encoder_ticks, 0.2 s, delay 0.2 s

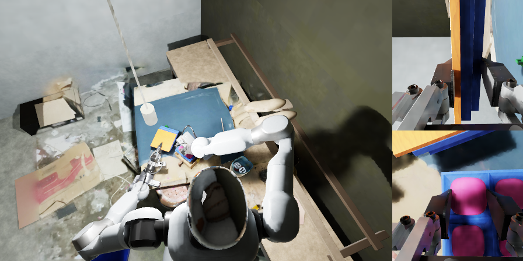R joints 30 76 -89 99 118 -19 37, 480 125 151, 40 36 -84, 72 -69 5, 38. L joints 67 -38 8 -89 48 3 -38, 506 247 147, 93 -37 5, 4 -2 -100, 27. Camera -86 40 1342, 50 0 -87, -3 -100 -2
2389,2911,1031,3172,3389,1827,2469,38,2812,1612,2135,1032,2599,2078,1615,27

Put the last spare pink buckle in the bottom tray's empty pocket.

2372,2917,1020,3147,3353,1826,2434,0,2812,1612,2135,1032,2599,2078,1615,0
